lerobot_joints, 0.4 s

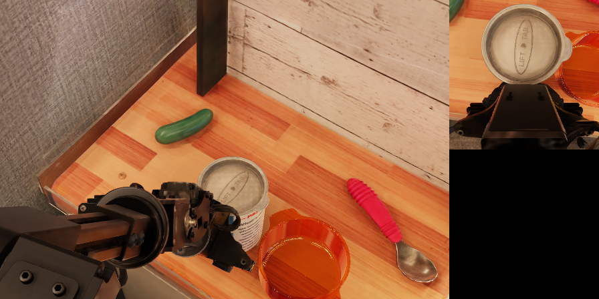R joints 17 -5 60 -17 10 24, 226 60 33, 40 6 -92, 15 -99 0, 33. Camera 0 -131 611, 46 35 -82, 61 -79 0
{"j1.pos": 16.8, "j2.pos": -5.3, "j3.pos": 60.4, "j4.pos": -16.6, "j5.pos": 9.9, "j6.pos": 24.1, "grip.pos": 59}

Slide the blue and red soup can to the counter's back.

{"j1.pos": 20.2, "j2.pos": 4.8, "j3.pos": 49.0, "j4.pos": -34.6, "j5.pos": 14.1, "j6.pos": 53.4, "grip.pos": 57}
